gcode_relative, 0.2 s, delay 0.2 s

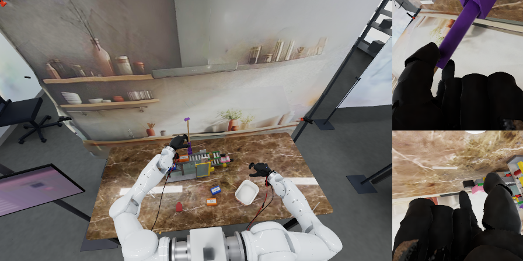R 465 -362 145, 15 80 -58, -98 18 0, 37, tips 2 -118 210, 12 -168 195, -24 -127 100, -12 -129 91, 9 -120 82. L 635 49 295, 14 -90 -41, 99 14 3, 18, tips -19 129 201, -11 149 190, -28 125 101, -16 122 93, 2 118 86. Camera -85 28 1237, 66 -3 -75, -7 -100 -2

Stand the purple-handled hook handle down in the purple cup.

T1 G91 G1 X0.0 Y0.0 Z0.0 A0.0 B0.0 C0.0 S40.1
T2 G91 G1 X0.2 Y0.1 Z-4.7 A0.0 B0.0 C0.0 S0.0
